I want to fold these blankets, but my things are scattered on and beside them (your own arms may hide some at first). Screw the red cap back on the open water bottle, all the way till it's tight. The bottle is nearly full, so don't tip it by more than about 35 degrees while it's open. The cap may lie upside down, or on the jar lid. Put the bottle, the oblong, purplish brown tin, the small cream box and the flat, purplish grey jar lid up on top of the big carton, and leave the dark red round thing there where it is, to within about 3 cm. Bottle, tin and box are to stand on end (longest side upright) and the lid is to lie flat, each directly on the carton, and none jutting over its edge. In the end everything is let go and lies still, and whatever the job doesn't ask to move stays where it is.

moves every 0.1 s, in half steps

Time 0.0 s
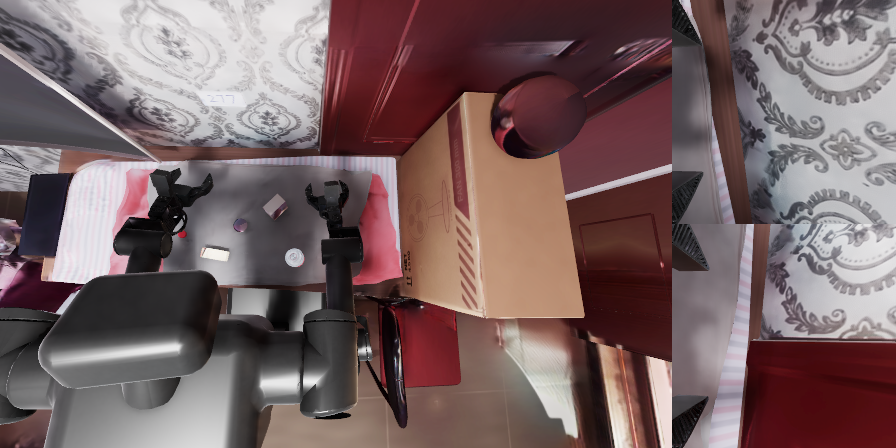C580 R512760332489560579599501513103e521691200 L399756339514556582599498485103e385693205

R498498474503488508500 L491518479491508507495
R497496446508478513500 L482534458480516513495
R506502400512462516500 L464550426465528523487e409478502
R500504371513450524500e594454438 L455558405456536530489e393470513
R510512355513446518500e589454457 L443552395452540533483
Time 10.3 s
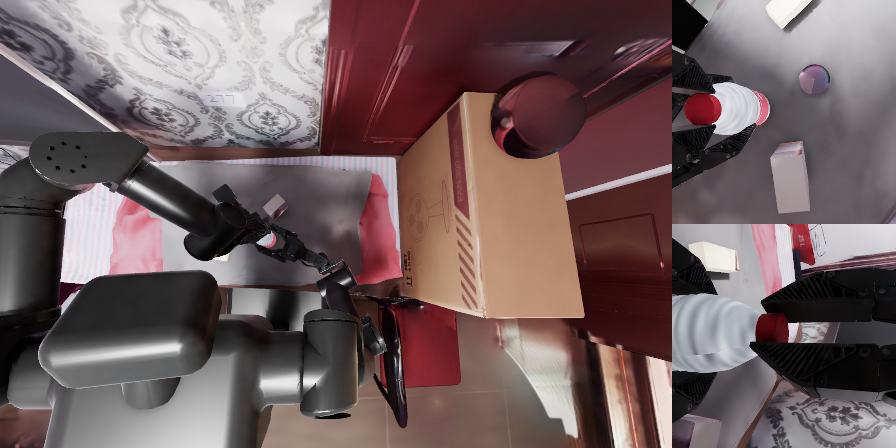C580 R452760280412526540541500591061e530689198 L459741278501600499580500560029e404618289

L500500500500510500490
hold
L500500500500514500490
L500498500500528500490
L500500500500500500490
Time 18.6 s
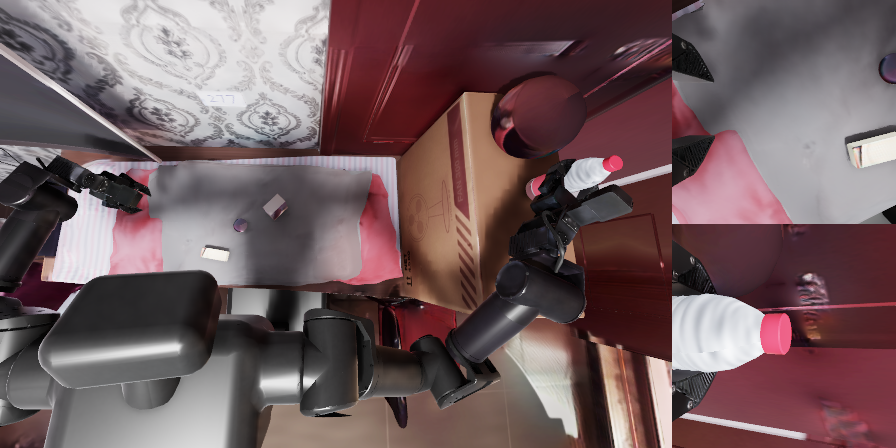C580 R654643303570525567569500428059e569660196 L361746305508600496458500409049e336663227

R496524501
R496528501
R500500500500500500490
hold
hold
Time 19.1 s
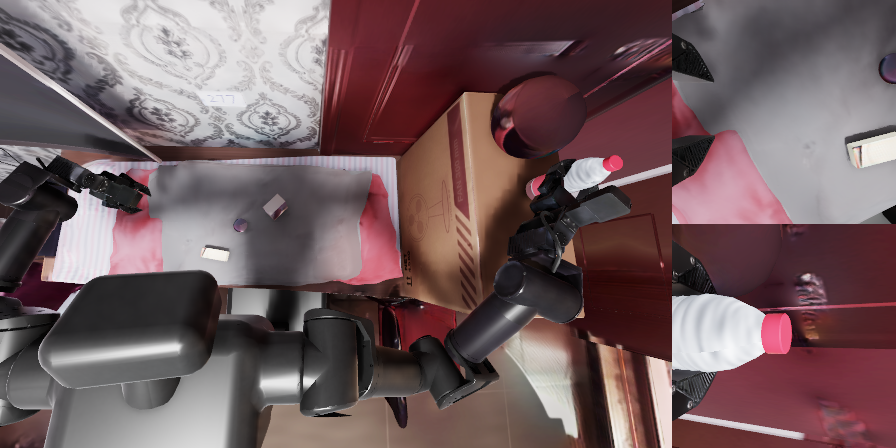C580 R654643303570524567569500428059e569661196 L361746305508600496458500409049e336663227

hold
hold
R500504500500500500530
R500504500500500500530
R500504500500500500526
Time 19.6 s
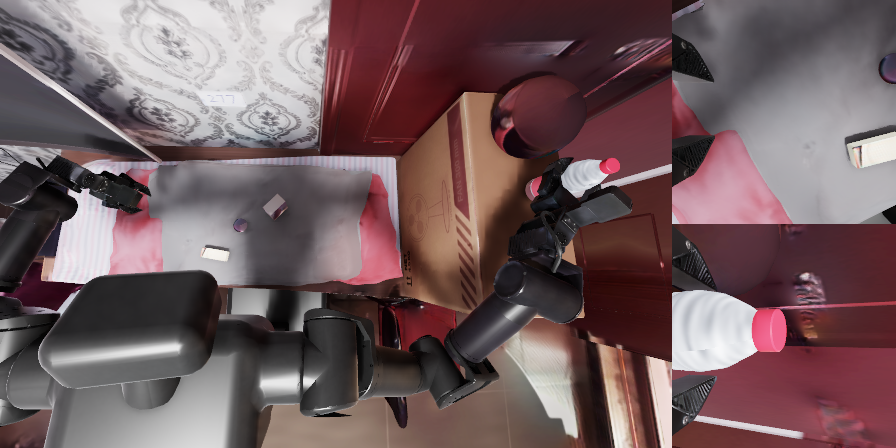C580 R654643303571524567569500427080e569661196 L361746305508600496458500409049e336663227

R498506500500500500512
R498506500
R498506502
hold
hold
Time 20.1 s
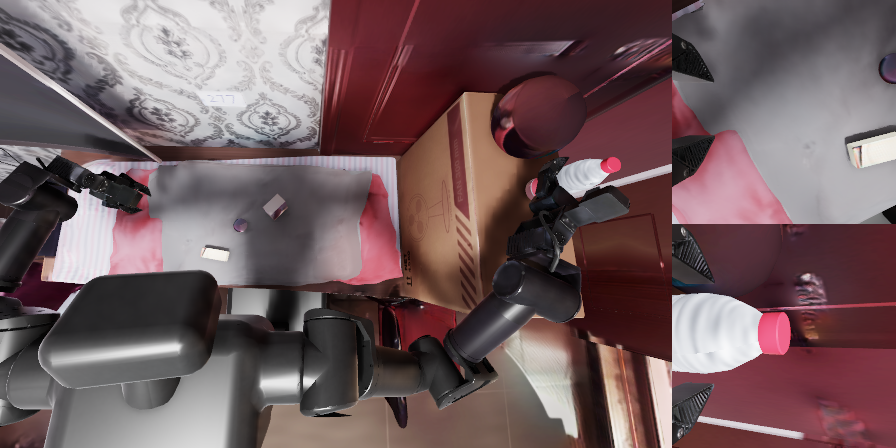C580 R654643303571524567569500427087e568661196 L361746305508600496458500409049e336663227

R481494480
R463488463
R430486447500496500500
R403488441502494500500
R389512473504486497500
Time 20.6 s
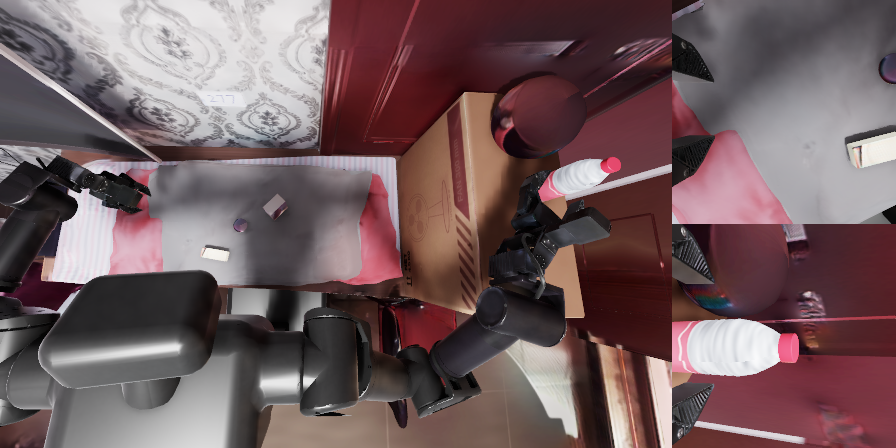C580 R638641294567523570572501431087e560667189 L361746305508600496458500409049e336663227

R386538510506480497500
R381558527506476499500
R379564529506474499500
R379568527504472499500
R379572527502472502500
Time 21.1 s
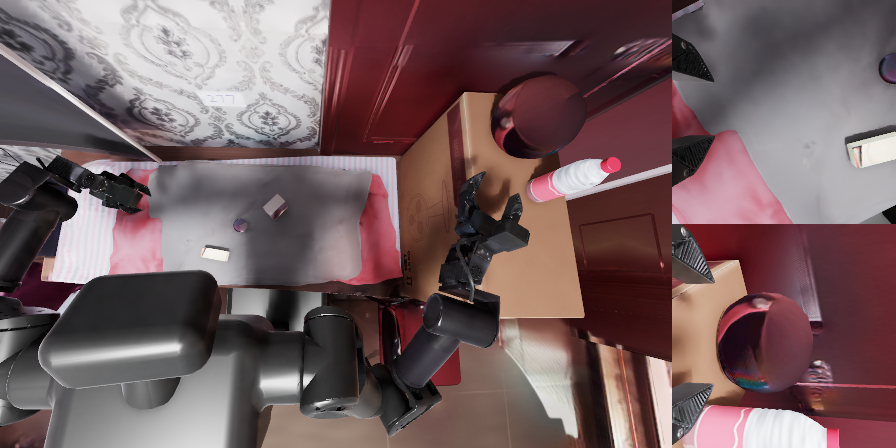C580 R608653301550516585586503448087e543675176 L361746305508600496458500409049e336663227

R382576524502474502500
R382578522502474502505
R381584518501472504505
R385586516499472504500e475470449
R391590513499474504500e493464452
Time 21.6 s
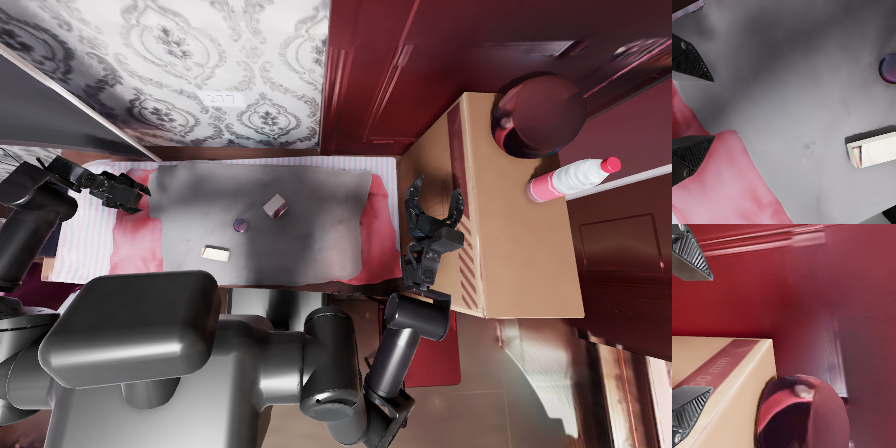C580 R580670306529513595595505470092e531673166 L361746305508600496458500409049e336663227

R390600511494472503500
R392604507494472503500
R396600504494474503500e516478484
R401606502493474505500e531476490
R403610497490472501500
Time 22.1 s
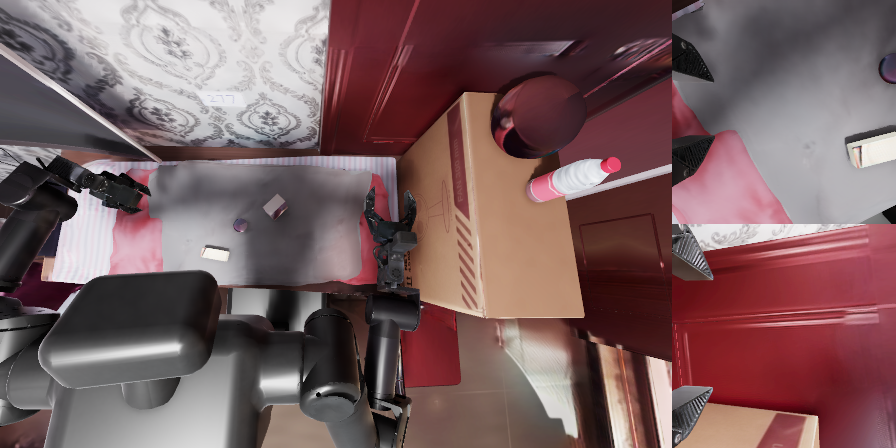C580 R554694308506516598600505494092e533669161 L361746305508600496458500409049e336663227

R404608495490472501505
R404602495490472501505e525504517
R404598495492472499505e529506522
R402600493492470497500
R402598491490468497500
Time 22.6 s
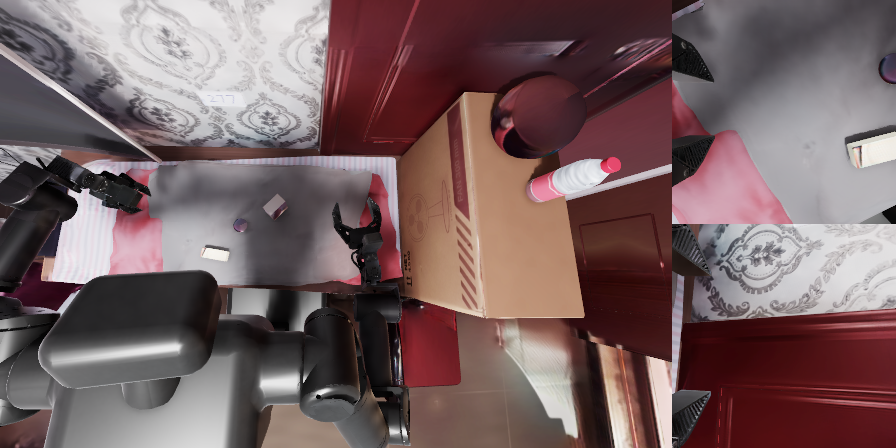C580 R529719306481524595598504519097e537671166 L361746305508600496458500409049e336663227

R402594491492468497500
R402590491493468495500
R402592489491468495500
R402588489491466495500
R400588490493466493500
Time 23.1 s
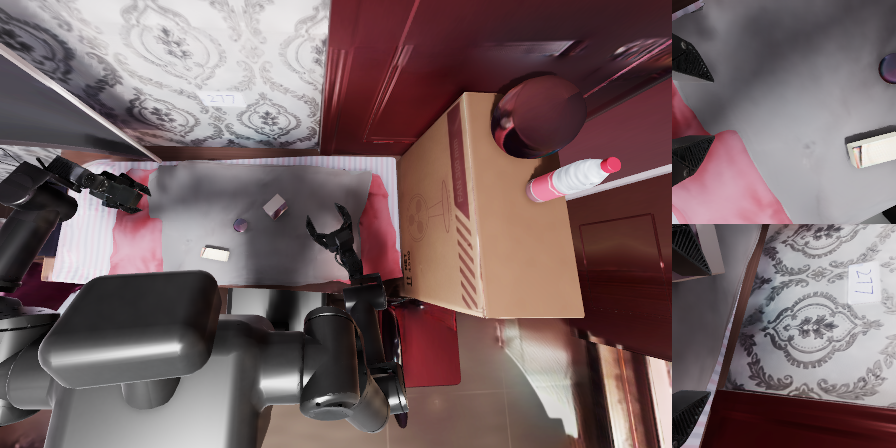C580 R504743302455533583588502547097e538677176 L361746305508600496458500409049e336663227

R399586488493466491500
R399584488493466491500
R412572490493468493505
R422562493495474495505
R443544496497480494505
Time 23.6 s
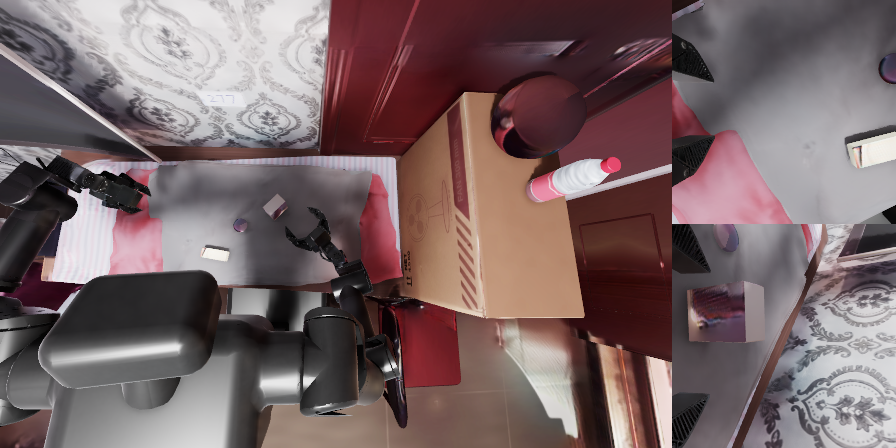C580 R482761299438541566573499569101e536684188 L361746305508600496458500409049e336663227

R455534496497486496500
R480516501498492498500
R492504499
hold
hold
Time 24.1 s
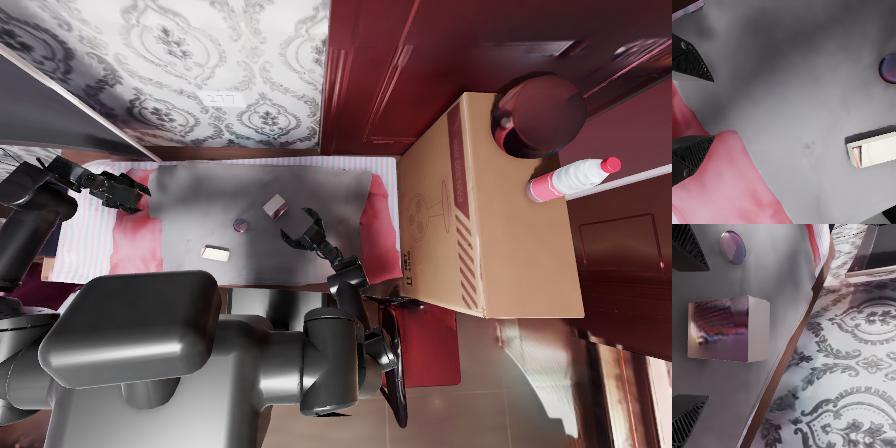C580 R478764298435543563569500572102e534686193 L361746305508600496458500409049e336663227

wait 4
R482510515
R464520529500502502500
R444526546
R435530553
R439524555504502501495
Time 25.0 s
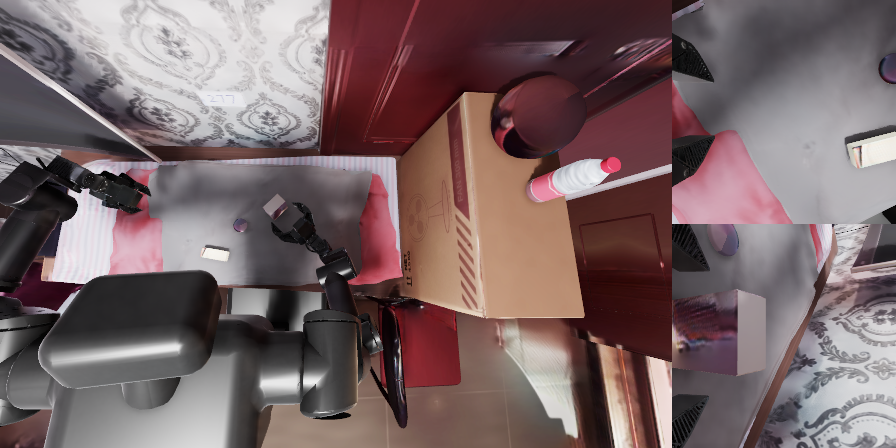C580 R468771306435542563570500572102e527690202 L361746305508600496458500409049e336663227

R446520550504502501495e471512571
R464516533500500500492e491504554
R477510521500498500494
R494504513502500500460
R495500507502500500460
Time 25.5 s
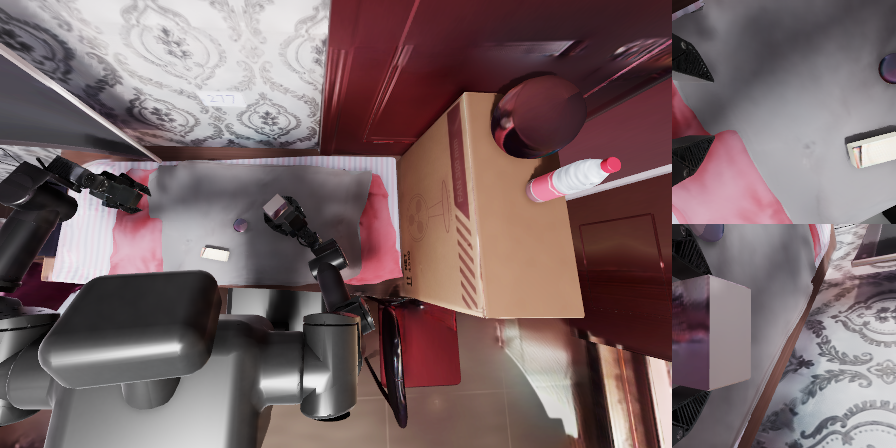C580 R461774312435542564570500572082e523692211 L361746305508600496458500409049e336663227

R497498505500500500460
R498500502500500500460e509498507
R498498502500500500460e509498507
R500500500502500500460
hold
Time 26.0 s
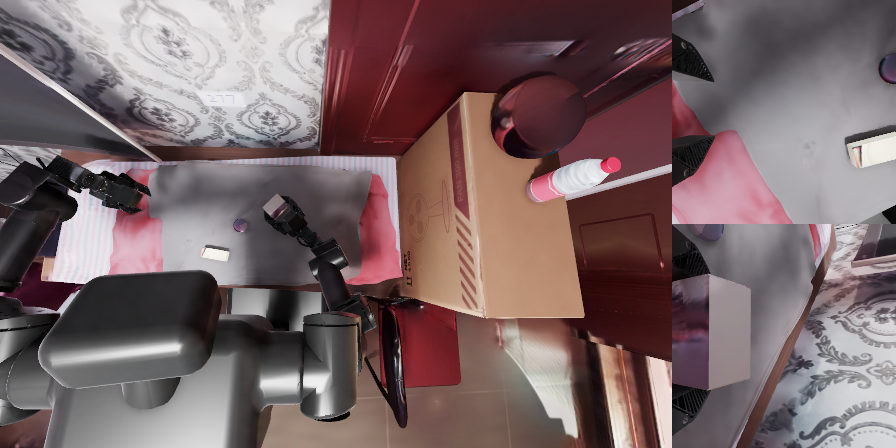C580 R461774312435541564570499572076e524691212 L361746305508600496458500409049e336663227

hold
hold
hold
hold
hold
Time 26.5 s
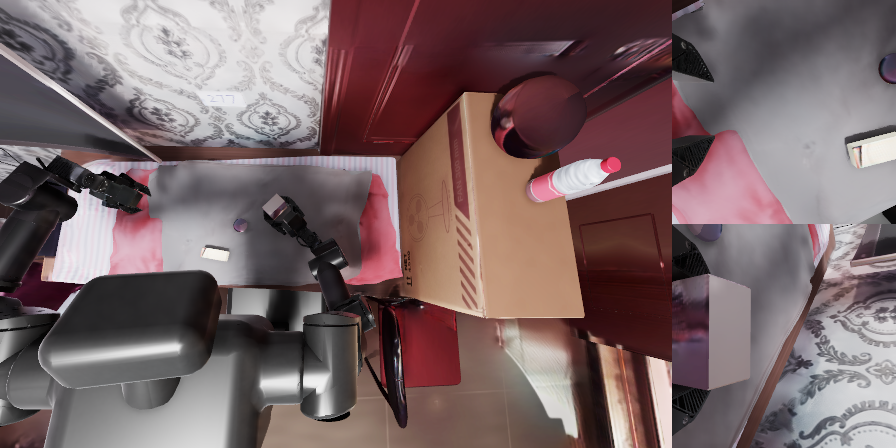C580 R461774312435541564570500571076e525691211 L361746305508600496458500409049e336663227

R502472502
R504444501
R534410509500508500490
R560396514498514498490
R583392519500520498490
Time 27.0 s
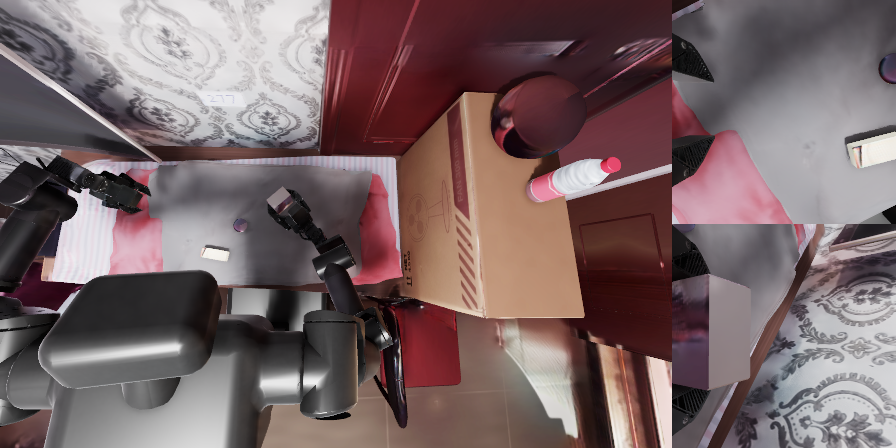C580 R470756316441543568575500566076e535688201 L361746305508600496458500409049e336663227

R590398520500522498490
R595404515498522498490e557464458
R595400517500520498490e553464462
R597402513499520496490
R596402511499522496490
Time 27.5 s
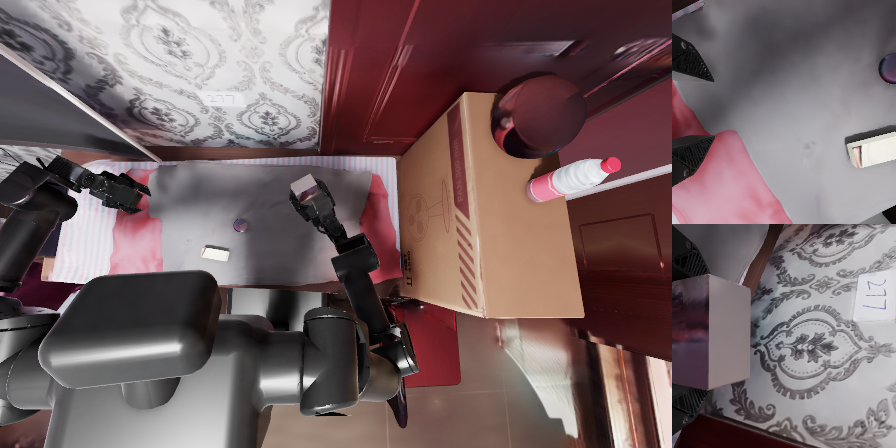C580 R491734320454545577586500551076e546680192 L361746305508600496458500409049e336663227

R598400505499520496490
R599400502502520498490
R601402500502520498490
R600404494502520498490
R604400490501520496490
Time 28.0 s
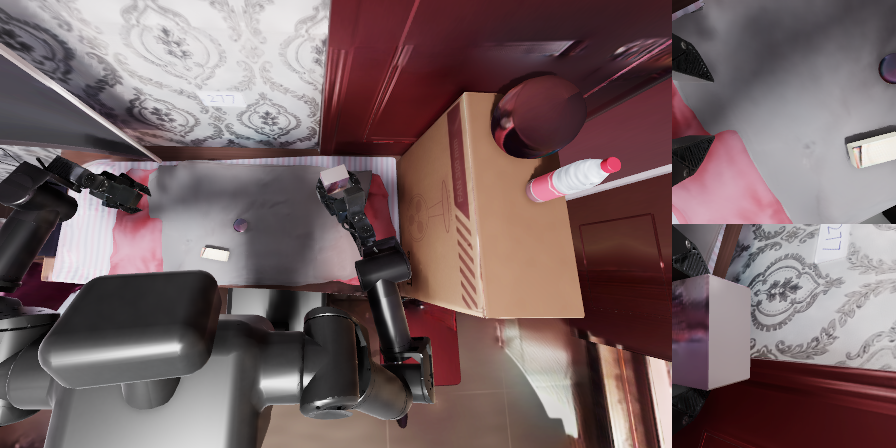C580 R518708321470546584594499534076e552672183 L361746305508600496458500409049e336663227

R603402486501520496490
R602402482503520495490
R604404476504520497490
R605404467504520497490
R604404463506518497490
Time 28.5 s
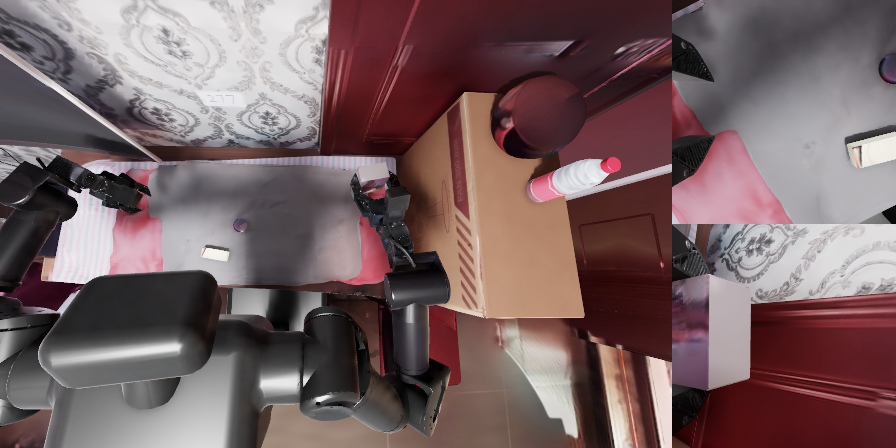C580 R540687316484545588598498519076e553668177 L361746305508600496458500409049e336663227

R601406456506516497490
R602410450506518497490
R603414445505520495490
R605418441506520497490
R606424437504522497490
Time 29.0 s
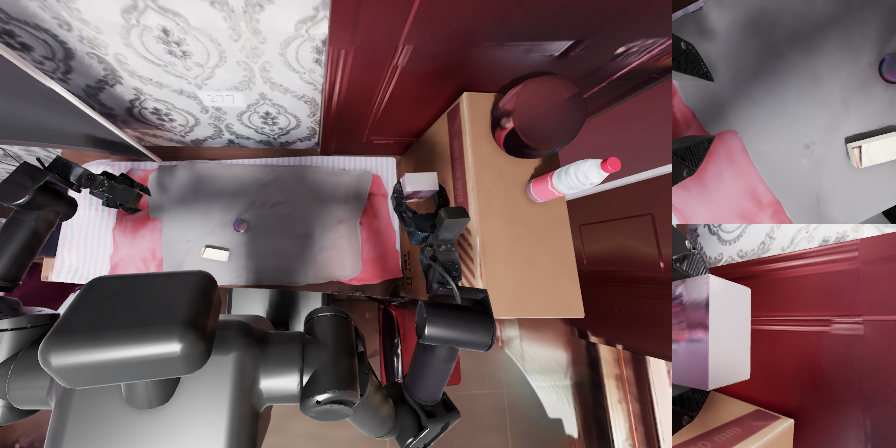C580 R566663302498541591600497503076e551666171 L361746305508600496458500409049e336663227

R612432434504524497490
R614438432504526497490
R615448428502530500490
R617454425502532500490
R619458425502534500490
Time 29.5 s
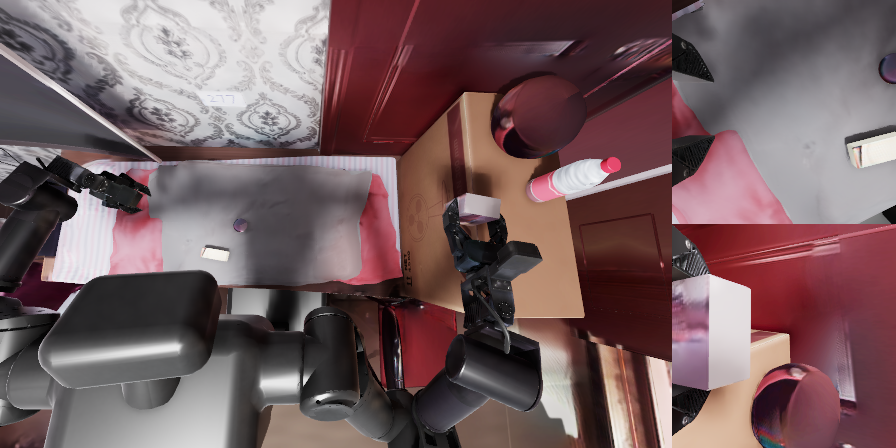C580 R594650284521540589598496479076e550663167 L361746305508600496458500409049e336663227

R619468423502536502490
R617472423502538502490
R616480421502540502490e501478480
R615484424502540502490e503474477
R616500417498542502490
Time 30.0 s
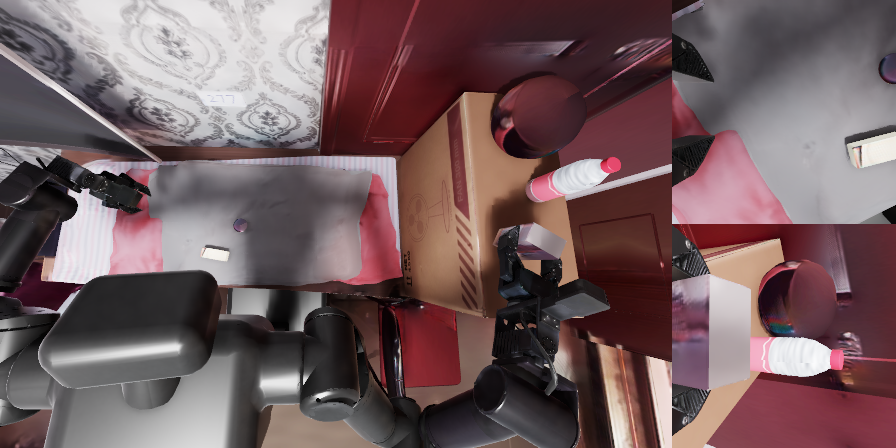C580 R624645265550539577584498447076e551660165 L361746305508600496458500409049e336663227

R614502420498542502490
R608508422499542504490
R607512427501542504490e512484496
R579526447501530504490e498488486
R555544458496520503490
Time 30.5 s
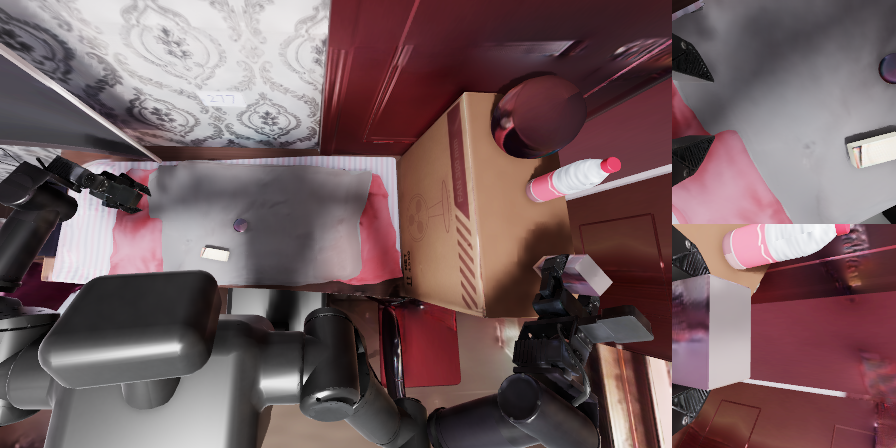C580 R649649248571541557562500422076e553658165 L361746305508600496458500409049e336663227

R527544478498512502490
R511536490
R502518500
R500506500
hold
